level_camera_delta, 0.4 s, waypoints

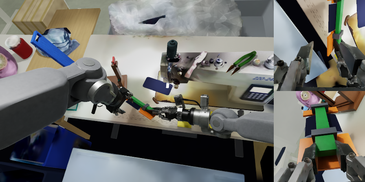R -68 755 286, -94 20 27, 33 76 56, 30. L -140 638 260, 12 98 15, 65 -19 74, 44. Camera 870, -15 88 45, 99 16 0

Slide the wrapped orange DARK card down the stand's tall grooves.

R496482477473512516470 L529500494503516495501
